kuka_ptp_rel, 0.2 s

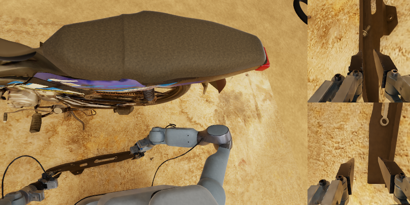R joints 6 50 -97 91 33 -13 -34, 247 -113 94, -28 33 -90, 94 27 -20, 37. L joints 72 -14 35 -87 6 -25 -12, 201 315 86, 42 -57 -71, -90 -12 -43, 17. Camera 156 205 1407, 32 -35 -88, -12 -94 33

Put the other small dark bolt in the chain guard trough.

R: PTP_REL {A1 0.14, A2 -3.53, A3 -0.50, A4 1.03, A5 -4.06, A6 2.34, A7 -0.35}
R: GRIP(37.2)
L: PTP_REL {A1 2.19, A2 -0.89, A3 0.60, A4 1.63, A5 5.26, A6 0.43, A7 -8.07}
L: GRIP(16.3)
